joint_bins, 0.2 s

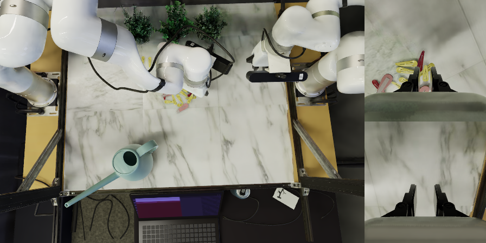R joints -6 -47 -9 0 55 -97, 31 -304 126, 0 0 -100, -1 -100 0, 25. L joints -3 35 -87 1 50 -62, -32 -61 54, 0 0 -100, -52 -85 0, 16. Camera -310 -8 967, 17 -1 -98, -4 -100 0

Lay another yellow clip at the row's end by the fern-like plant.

128 128 128 128 128 128 69 128 131 129 128 125 128 44
